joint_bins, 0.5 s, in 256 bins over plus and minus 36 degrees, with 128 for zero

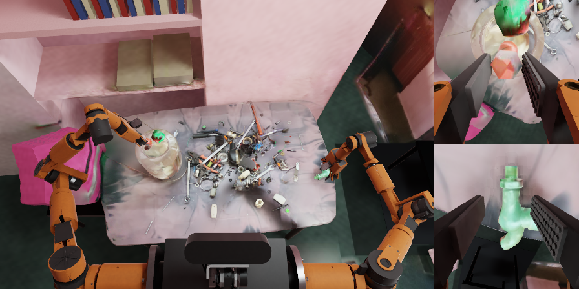R joints 154 -46 -152 -64 70 90 -92, 486 -496 60, -1 -1 -100, 95 30 -1, 47. L joints -147 -64 134 -118 -63 116 -20, 493 299 416, 23 -16 -96, -74 -66 -6, 32. Camera -29 22 1453, 43 0 -90, 0 -100 0

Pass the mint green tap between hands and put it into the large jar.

112 117 153 143 107 128 115 177 140 130 131 127 139 120 134 0
